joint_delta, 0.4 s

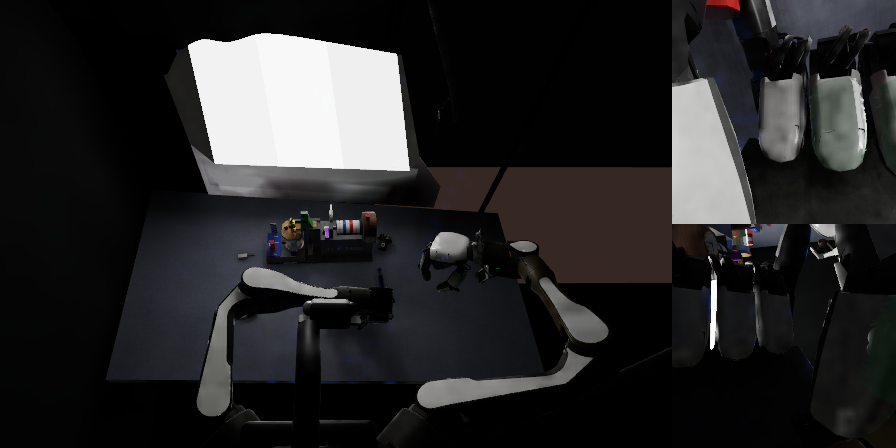R joints -37 -36 75 -74 61 23, 351 -274 173, -51 49 -70, -70 -72 0, 23, tips 29 98 70, 32 50 73, 19 75 5, 35 73 -7, 50 72 -24. L joints 18 -120 78 35 75 59, 314 -25 42, -33 66 -67, 50 -48 -72, 16, tips 39 -98 65, 37 -56 67, 19 -76 8, 34 -73 -5, 46 -74 -24. Camera -130 -3 1137, 57 -1 -82, 0 -100 2

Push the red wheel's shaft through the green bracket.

R500500500500500500505t500500500i500501500 L469524464477509532484m500500500
